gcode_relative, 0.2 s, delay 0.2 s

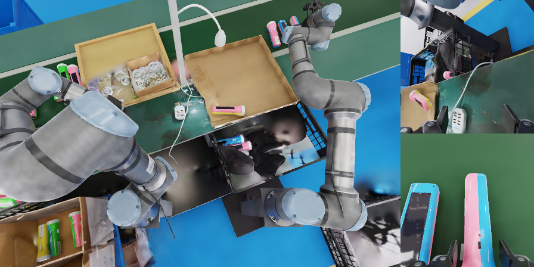R 1003 -558 29, 57 2 -82, 12 -99 6, 51. L 359 363 187, -20 -74 -64, -18 67 -72, 65. Camera -7 39 954, 35 1 -94, -1 -100 -1

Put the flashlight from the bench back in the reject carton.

T1 G91 G1 X0.4 Y0.2 Z3.0 A0.0 B0.0 C0.0 S51.0
T2 G91 G1 X0.0 Y0.0 Z0.0 A0.0 B0.0 C0.0 S64.2
